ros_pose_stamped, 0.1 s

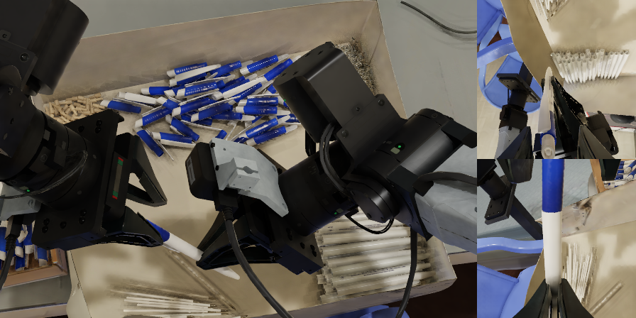R 250 -28 151, -21 85 -48, 92 1 -39, 8. L 279 18 212, -31 -51 -80, 94 -27 -19, 34. Camera 122 -28 856, 29 -6 -96, -20 -98 0
right_pose: {position: {x: 0.2498, y: -0.0280, z: 0.1507}, orientation: {x: -0.671, y: -0.540, z: -0.215, w: 0.461}}
right_gripper: {position: 0.0080}
left_pose: {position: {x: 0.2785, y: 0.0176, z: 0.2121}, orientation: {x: 0.739, y: 0.596, z: -0.295, w: 0.106}}
left_gripper: {position: 0.0340}

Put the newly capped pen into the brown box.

right_pose: {position: {x: 0.2505, y: -0.0285, z: 0.1505}, orientation: {x: -0.671, y: -0.540, z: -0.217, w: 0.460}}
right_gripper: {position: 0.0000}
left_pose: {position: {x: 0.2730, y: 0.0183, z: 0.2094}, orientation: {x: 0.741, y: 0.594, z: -0.296, w: 0.103}}
left_gripper: {position: 0.0000}
